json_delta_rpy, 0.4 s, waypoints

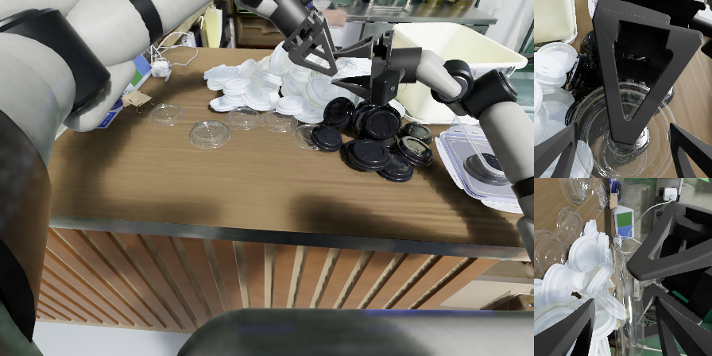R 562 -69 161, 37 91 -20, 8 18 98, 48. L 566 -56 170, -19 -74 -65, -98 19 7, 73. Base. Camera 64 62 373, 70 0 -72, 1 -100 1

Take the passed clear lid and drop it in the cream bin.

{"right": {"position": {"x": 1.3, "y": 2.1, "z": 1.6}, "rotation": {"roll": 0.3, "pitch": -0.4, "yaw": 0.0}, "grip": 0.15}, "left": {"position": {"x": -0.4, "y": 0.2, "z": 1.3}, "rotation": {"roll": 0.2, "pitch": -0.1, "yaw": -0.3}, "grip": 0.79}}
